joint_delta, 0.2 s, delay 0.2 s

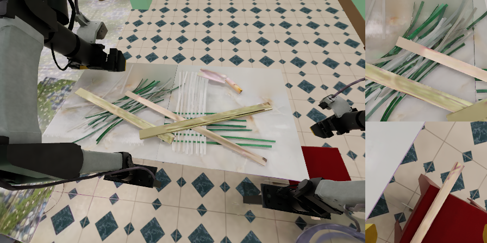R joints -31 85 53 -41 -15 -64, 285 -427 80, 37 9 -92, 55 -82 14, 79. L joints 14 77 98 -83 6 12, 277 361 315, 49 3 -87, 2 -100 -2, 94. Camera -55 36 619, 46 14 -88, 16 -98 -7

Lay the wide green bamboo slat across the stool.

R749627691379439413501
